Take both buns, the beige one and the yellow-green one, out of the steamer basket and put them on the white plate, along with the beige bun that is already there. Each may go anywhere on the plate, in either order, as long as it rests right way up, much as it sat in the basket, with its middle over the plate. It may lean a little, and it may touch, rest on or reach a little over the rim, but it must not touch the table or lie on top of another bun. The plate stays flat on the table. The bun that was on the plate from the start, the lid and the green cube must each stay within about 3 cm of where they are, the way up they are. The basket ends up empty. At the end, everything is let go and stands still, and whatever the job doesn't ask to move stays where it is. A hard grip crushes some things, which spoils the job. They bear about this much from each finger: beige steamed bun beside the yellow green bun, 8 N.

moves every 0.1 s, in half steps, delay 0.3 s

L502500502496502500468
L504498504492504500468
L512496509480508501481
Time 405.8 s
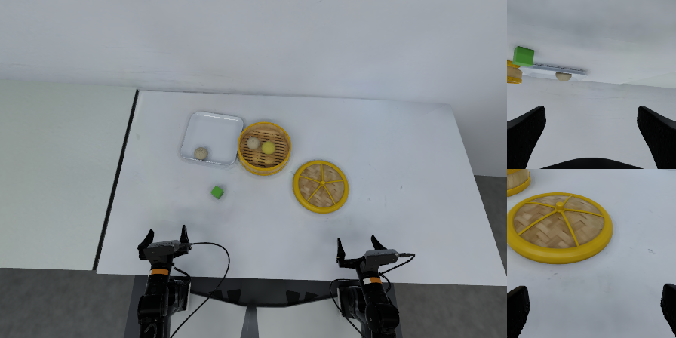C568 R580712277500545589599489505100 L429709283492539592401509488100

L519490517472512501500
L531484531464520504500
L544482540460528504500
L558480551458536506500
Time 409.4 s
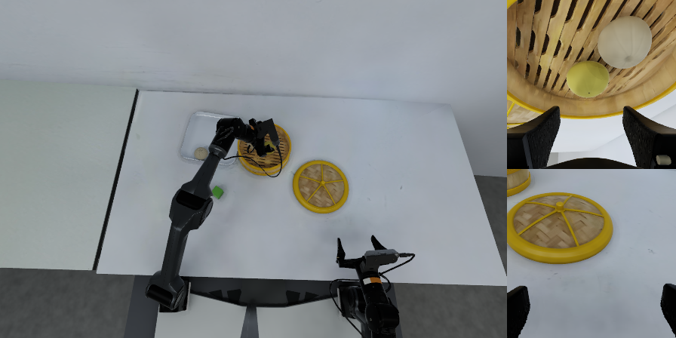C568 R580712277500545589599489505100 L513713366557579522473493596068

hold
L500508500
L502516500
L504536502498502498500
L506550504496502498500
L506558506
L504560506496502500500
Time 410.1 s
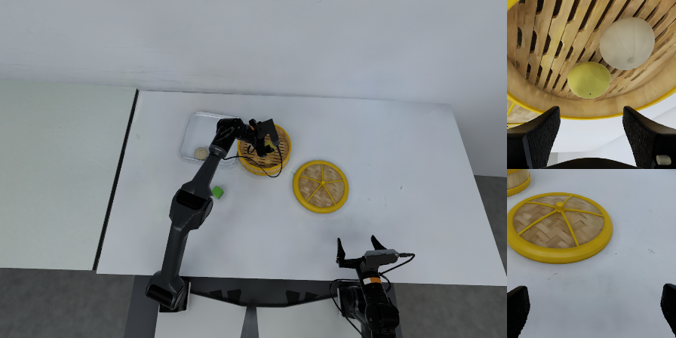C568 R580712277500545589599489505100 L513714366557579521472494596068

L502550508
L502540508
L500524508502500498495
L500514508502500498495
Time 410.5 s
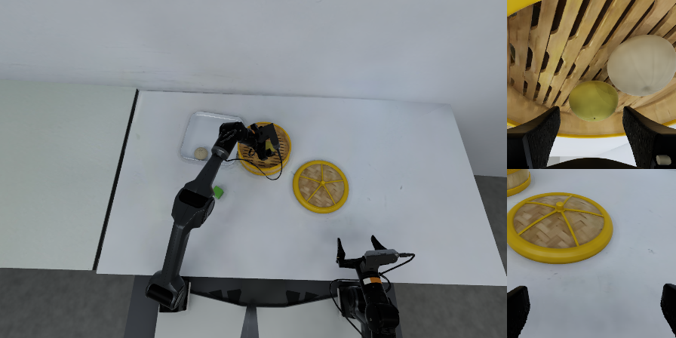C568 R580712277500545589599489505100 L515723366558580518474497596068

L498510506502500500495
L496508506502500500495
L494502506504500500495
L494500506504500500495
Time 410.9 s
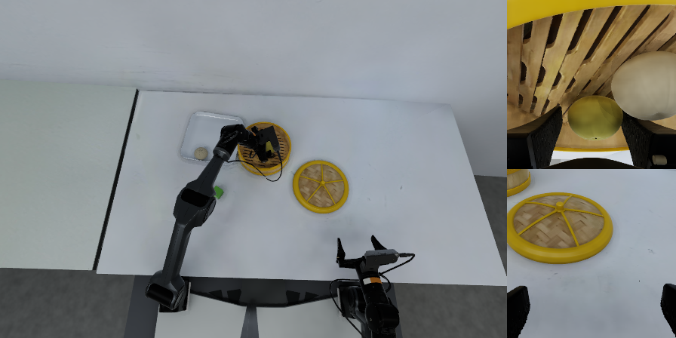C568 R580712277500545589599489505100 L515727366558579517474499597063

L494500506502498500495
L494498506502498500495
L494498504502498500495
L494498504502500500495
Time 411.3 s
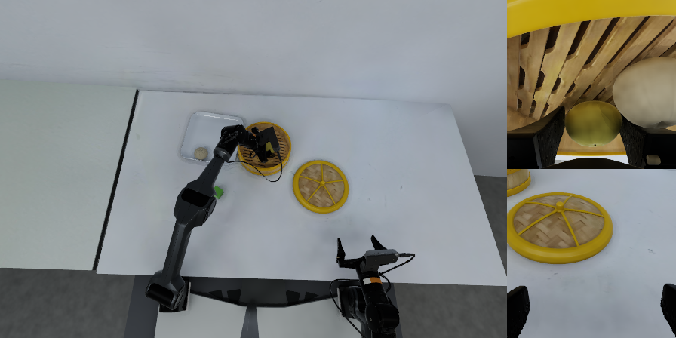C568 R580712277500545589599489505100 L516728366559579517474499597056

L496498504502500500495
L498498502502500500495
L498498500500500500495
L498498500500500500495
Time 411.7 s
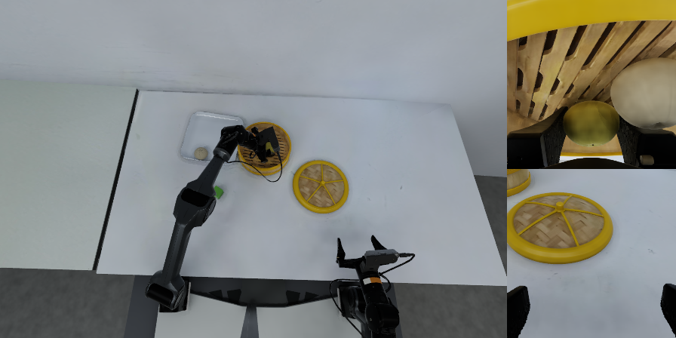C568 R580712277500545589599489505100 L515728366559579517474498596049

L500498500500500500495
L500498500500500500495
L500498500500500500495
L502488500502500500509
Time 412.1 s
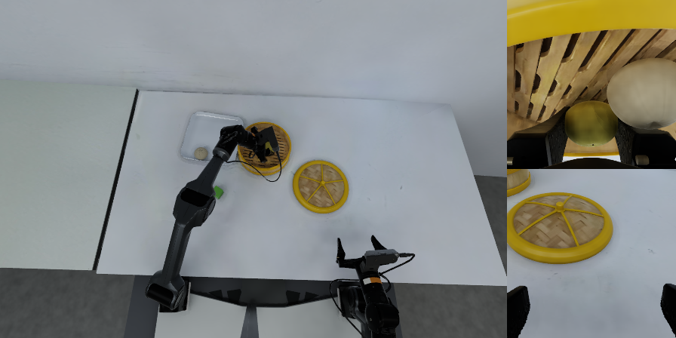C568 R580712277500545589599489505100 L515728366559579518474498596044

L502476500
L502444500506500496500
L502418500510500494500
L500408500512500493500
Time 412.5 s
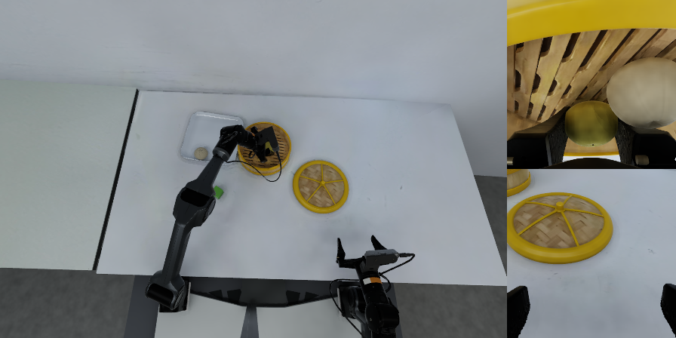C568 R580712277500545589599489505100 L515728366559579518474498596044

L500412500512500493500
L500444498506500496500
L502474498
L502492498
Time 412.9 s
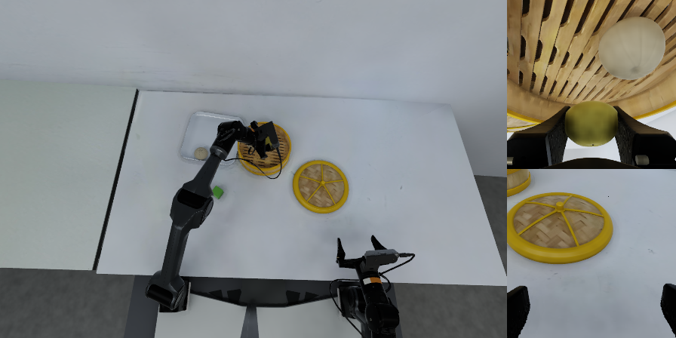C568 R580712277500545589599489505100 L515717367561576522474493596044

hold
hold
hold
hold
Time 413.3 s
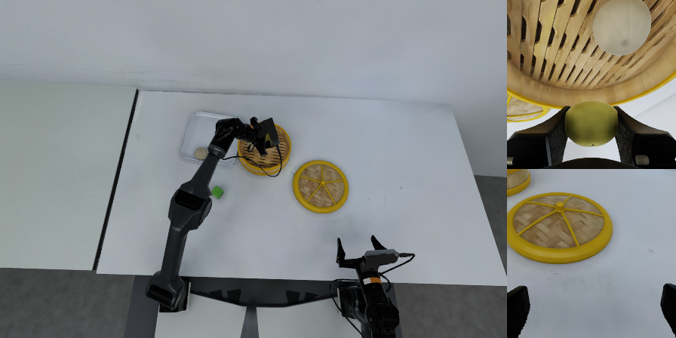C568 R580712277500545589599489505100 L515712367562575524474491596044

hold
hold
hold
hold
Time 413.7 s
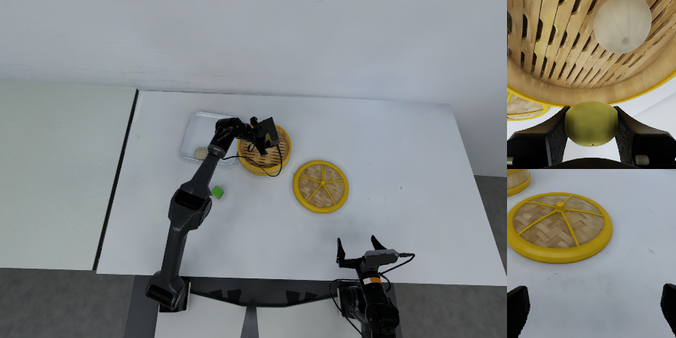C568 R580712277500545589599489505100 L515711367562575524474491596044

L496504500500498500500
L494504502
L468504509496490502500
L447500520496482502500
L407502532492468502500
L374502546492456504500
L350502555494450504500
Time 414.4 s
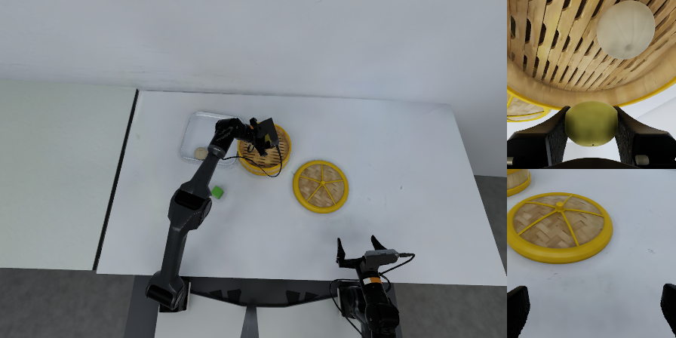C568 R580712277500545589599489505100 L514712367561576523472494596044

L340502557496446504500
L338508555498446504500
L338514555498446502500
L352532551500452502500
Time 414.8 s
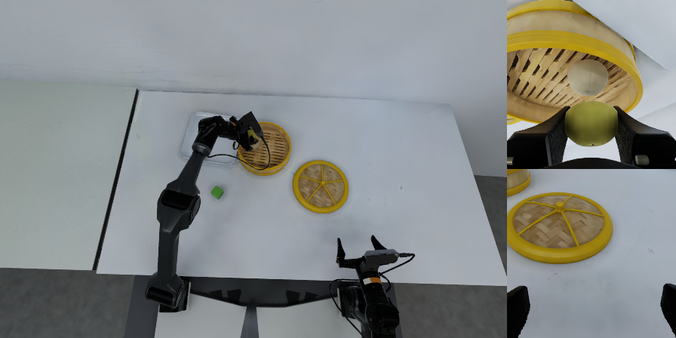C568 R580712277500545589599489505100 L494714373553579531451498587044

L368550544502458502500
L401562532504468502500
L429570525504476502500
L463566514504488502500
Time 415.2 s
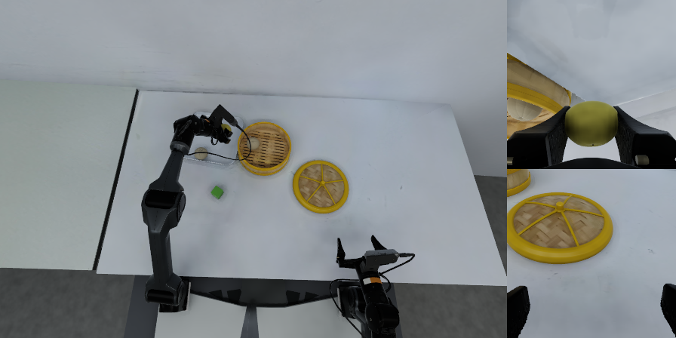C568 R580712277500545589599489505100 L469718381542580543428500570044

L484558507502496502500
L496540502
L498526502
L498514502
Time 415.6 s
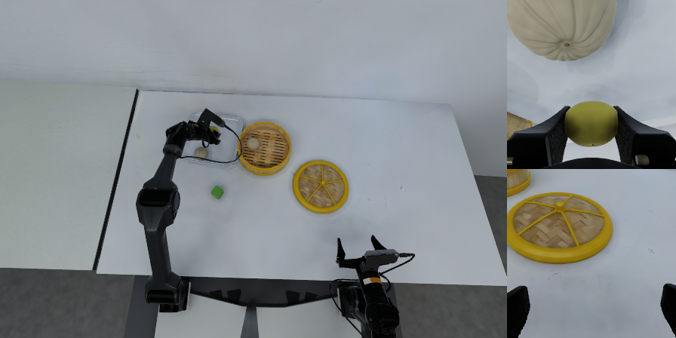C568 R580712277500545589599489505100 L458728384535580549420499560044

L498510502
L498508500
L498506500
L498506500
